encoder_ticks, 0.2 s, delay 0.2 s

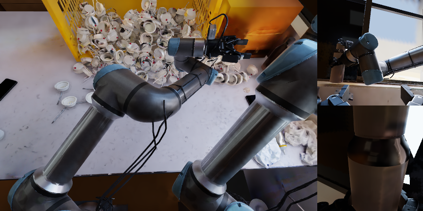R joints 45 -50 74 -178 -106 187, 687 -831 326, 42 -81 -41, -88 -47 2, 77. L joints 49 -23 46 -219 -150 160, 577 -397 322, -21 -97 13, -97 23 10, 88. Camera 77 -6 759, 50 -4 -87, -4 -100 3
2565,1476,2894,18,842,4173,77,2603,1785,2573,-443,342,3872,88

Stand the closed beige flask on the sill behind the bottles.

2563,1481,2899,9,843,4172,38,2603,1785,2573,-443,342,3872,88
